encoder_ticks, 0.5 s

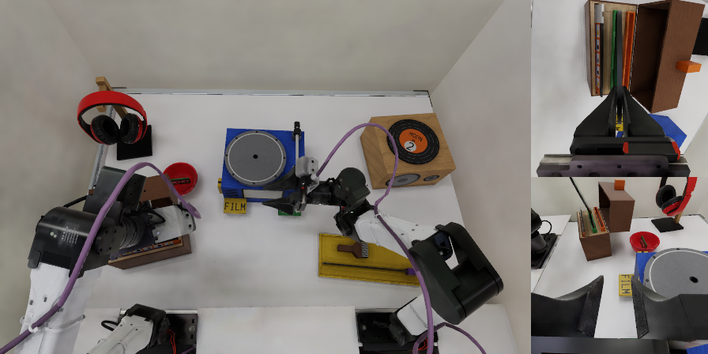R joints 29 102 45 59 -57 3, 301 28 182, 7 100 2, 100 -7 -2, 36. L joints -14 67 84 -92 -8 60, 186 318 263, 28 7 -96, 91 28 29, 5. Camera 35 49 887, 41 -2 -91, -1 -100 2
2379,3208,2560,2721,1404,2077,36,1894,2805,3001,1001,1962,2736,5

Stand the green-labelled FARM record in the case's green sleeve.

2381,3229,2587,2750,1417,2094,36,1902,2807,2985,1002,1971,2776,0
